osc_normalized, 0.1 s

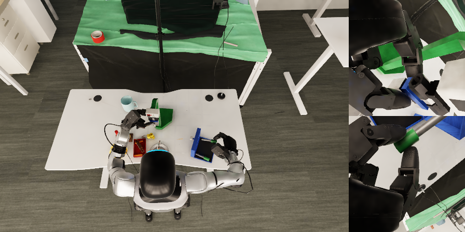R 273 -296 109, 41 58 -70, 91 -23 34, 16, tips 4 72 129, 2 96 125, -44 44 62. L 344 47 251, -12 -90 -42, -99 13 0, 17, tips 17 -69 128, 17 -90 131, -33 -36 59. Camera -162 -46 1157, 50 -2 -86, -5 -100 0

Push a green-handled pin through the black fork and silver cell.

[-0.022, 0.008, 0.066, 0.008, -0.103, 0.041, 1.00, 0.000, 0.000, 0.000, 0.000, 0.000, 0.000, 0.000, 0.000, 0.000, 0.000, 0.000, 0.000, 0.000, 0.000, 0.000, 1.00, 0.000, 0.000, 0.000, 0.000, 0.000, 0.000, 0.000, 0.000, 0.000]
